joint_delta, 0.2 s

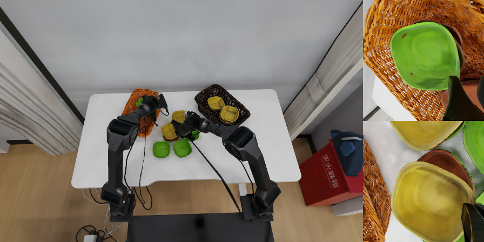R joints 41 125 -86 6 33 75, 342 53 102, 21 30 -93, -56 -75 -36, 3. L joints -20 123 -85 37 41 19, 480 223 116, 41 23 -88, -80 -39 -47, 24. Camera -188 31 1152, 50 1 -87, 0 -100 -1

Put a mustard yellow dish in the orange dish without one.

R501504490493496506497 L505499501505497499501
